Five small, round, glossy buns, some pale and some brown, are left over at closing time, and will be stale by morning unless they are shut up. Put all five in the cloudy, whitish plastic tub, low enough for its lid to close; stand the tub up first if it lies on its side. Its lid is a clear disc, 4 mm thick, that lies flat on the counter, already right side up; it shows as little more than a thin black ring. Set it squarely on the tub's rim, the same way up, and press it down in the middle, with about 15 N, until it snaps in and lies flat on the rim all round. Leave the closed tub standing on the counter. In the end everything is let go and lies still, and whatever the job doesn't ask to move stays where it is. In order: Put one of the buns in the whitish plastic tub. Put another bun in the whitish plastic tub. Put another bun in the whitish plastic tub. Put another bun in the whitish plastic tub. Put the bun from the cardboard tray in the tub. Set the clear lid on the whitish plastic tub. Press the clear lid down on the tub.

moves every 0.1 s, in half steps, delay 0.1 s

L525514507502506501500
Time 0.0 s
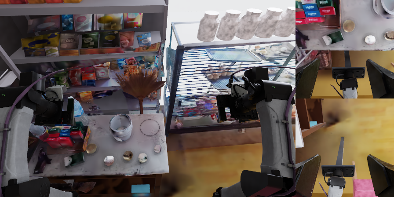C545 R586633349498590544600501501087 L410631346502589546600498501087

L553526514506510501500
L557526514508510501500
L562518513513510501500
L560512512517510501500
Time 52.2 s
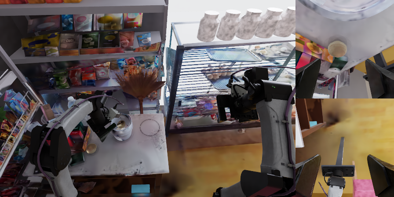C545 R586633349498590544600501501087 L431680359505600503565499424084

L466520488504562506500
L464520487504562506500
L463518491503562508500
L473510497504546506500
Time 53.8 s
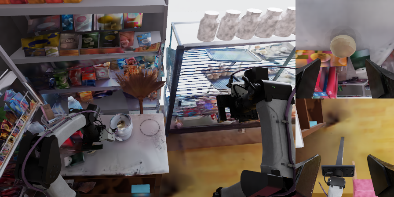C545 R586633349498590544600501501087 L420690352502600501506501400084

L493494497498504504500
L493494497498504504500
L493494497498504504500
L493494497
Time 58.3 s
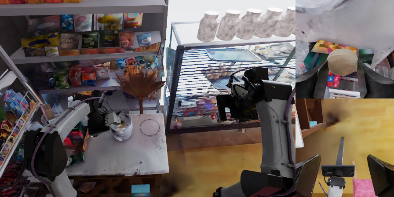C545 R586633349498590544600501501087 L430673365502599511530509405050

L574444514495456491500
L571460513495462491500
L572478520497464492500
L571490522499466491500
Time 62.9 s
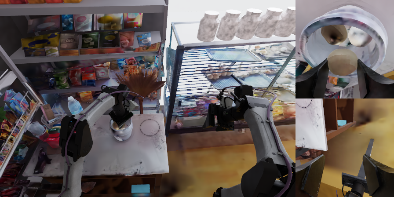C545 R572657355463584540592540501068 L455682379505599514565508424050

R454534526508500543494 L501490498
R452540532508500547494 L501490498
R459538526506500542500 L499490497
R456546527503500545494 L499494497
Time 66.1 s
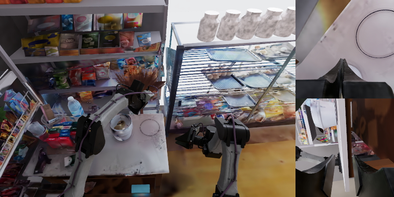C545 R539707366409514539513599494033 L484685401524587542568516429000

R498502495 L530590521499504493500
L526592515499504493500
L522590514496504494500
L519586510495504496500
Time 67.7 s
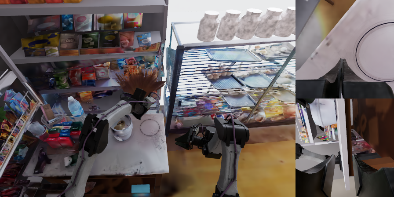C545 R539707365409514538512599493033 L486699404526586544569516429000

L510548498492504499500
L507530499
L506508501
L504508500
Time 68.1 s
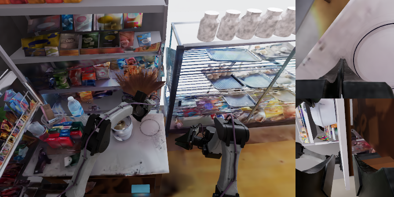C545 R539707365409514538512599493033 L487704403527587541568513428000

L502508501
L500508500
L500506500
L499506497
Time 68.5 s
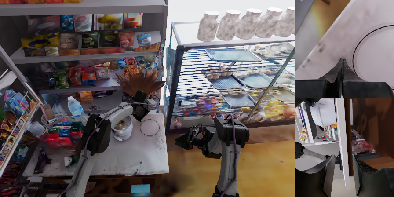C545 R539707365409514538512599493033 L488704404528587542568513428000

L497506497
L495506496
L495506496
L495506496
L505502489
L514496482499496502500
L532496466
L549498451
L559498438
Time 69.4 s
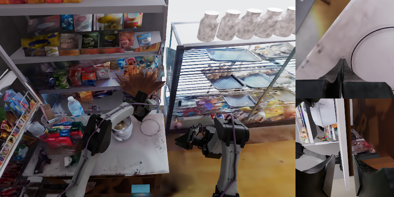C545 R539707365409514538512599493033 L489704403527586543568514428000

L561498428
L555498426494498499500
L548498427490498498500
L538498431490498498500
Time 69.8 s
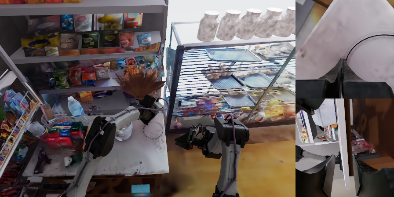C545 R539707365409514538512599493033 L499704398527585546568517428000

L522498442489498500500
L519498445487500499500
L517498444487500499500
L517498444487500499500
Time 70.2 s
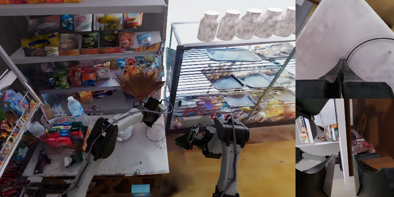C545 R539707365409514538512599492033 L503704394527585546568517429000

L517498444487500499500
L518500442487502499500
L518498442487502499500
L518500442487502499500
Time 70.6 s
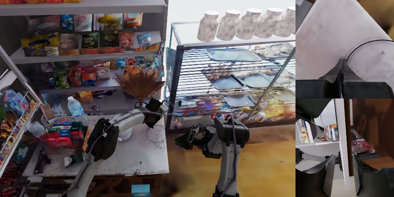C545 R539707365409514538512599492033 L505704393527584547569517429000

L515500445487502501500
L509500449487502501500
L505498452487502501500
L500498459487502501500
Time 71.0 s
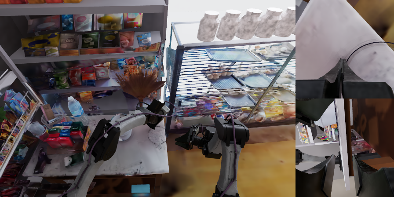C545 R539707365409514538512599492033 L507704391527584546568517429000

L499498461487502501500
L499498461487502499500
L499498461489502500500
L497498466488502502500
L493498480492500503500
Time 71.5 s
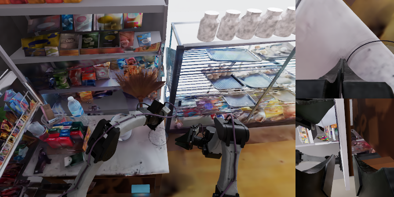C545 R539707365409514538512599492033 L508704388529585544568514428000

L489498491
L488498493
L489498495
L490498498
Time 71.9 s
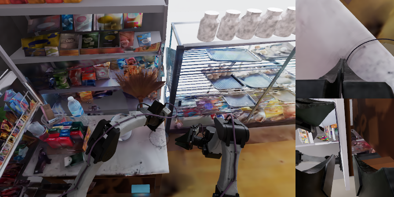C545 R539707365409514538512599492033 L508704386529586542568512427000

L491498501
L492498503
L492498503
L492498503
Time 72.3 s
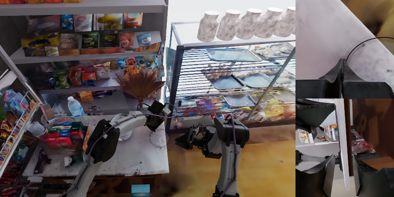C545 R539707365409514538512599492033 L508704385529587541568512427000

L493496506
L493496506
L495498507
L496496509
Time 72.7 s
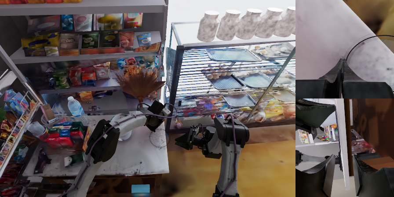C545 R539707365409514538512599492033 L508704385528587540568512427000

L498496510
R497506497497492497500 L490482509
R495510491493486495500 L482466507501500503500
R492508492492480492500 L477450508
R491502490494476493500 L476434511503498499500
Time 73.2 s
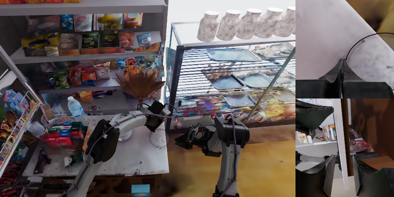C545 R539708367408518536516598492033 L506704383525590537567511427000

R490500483492474492500 L474416515504494495500
R489500476491472496500 L470398520508488491500
R488498471489470495500 L469380528512484488500
R488494473488470497500 L471366531516480483500
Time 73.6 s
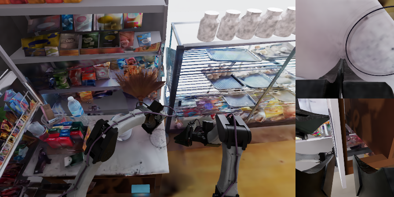C545 R538709369407525526524597494033 L499701377518594529568509427000

R483490478490470498500 L470362529514478482500
R479490478489472500500 L465364522513476484500
R476496479489474500500 L460366518511476485500
R481504474487480501500 L472388521513480486500
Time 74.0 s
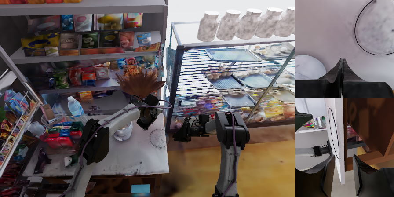C545 R535706372405529515529596501033 L492689375515595528575507434000

R476514475483488504500 L470388520513480486500
R471522477481496505500 L466386518513480486500
R465522485482498506500 L457378514513476486500
R472524488485500504500 L469388522515480485500
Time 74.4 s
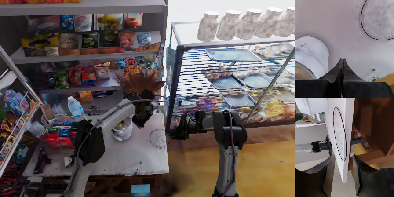C545 R532704372405529510529596503033 L487681373512596525579506439000

R479524487485502504500 L466388518515480485500
R486526483486502503500 L462388517515480485500
R484526480486500503500 L451386512513478486500
R486524481486500503500 L464400517514482487500
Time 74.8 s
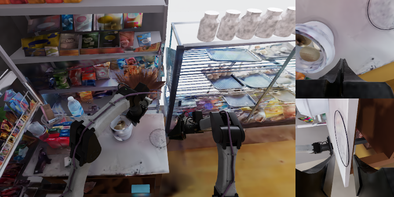C545 R528705372405529510529596502033 L480671371510597523584504446000

R493522482488500503500 L454418532514482487500
R499524482486500503500 L443440547513480486500
R501524483488500503500 L427452560512478488500
R501522483488500503500 L425458574512476488500
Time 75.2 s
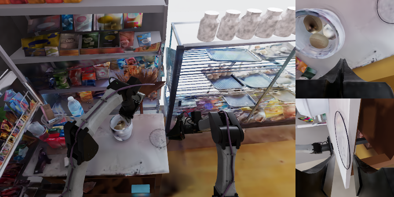C545 R527705372405528509529596502033 L472664372508597522589503454000

R501522483488500503500 L431468581511480489500
R501522483488500502500 L451486575508486491500
R500518485490500502500 L473502554505492493500
R501508492495500502500 L490502533507498494500
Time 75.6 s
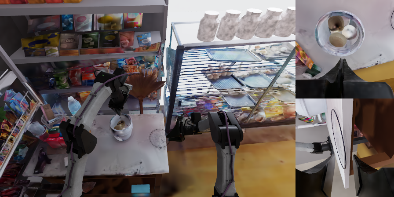C545 R527707370405529508529596498033 L460660381507597524594501466000

R502500496499500502477 L503494528509502493500
R500496500501500503477 L506488531514504493500
R500496500501500503485 L506488533514502493500
L507488535517502492500
